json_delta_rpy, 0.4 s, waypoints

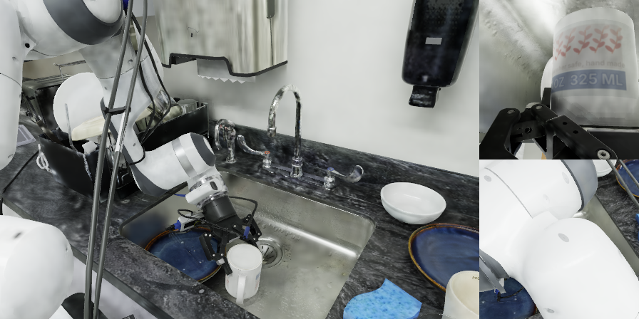R 439 1 -54, -21 -74 -64, 97 -21 -7, 81. Camera 30 -374 500, 66 60 -45, 66 -75 -4

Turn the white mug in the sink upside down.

{"arm": {"position": {"x": 13.6, "y": -10.6, "z": -3.7}, "rotation": {"roll": -6.2, "pitch": -0.6, "yaw": 0.5}, "grip": 0.47}}
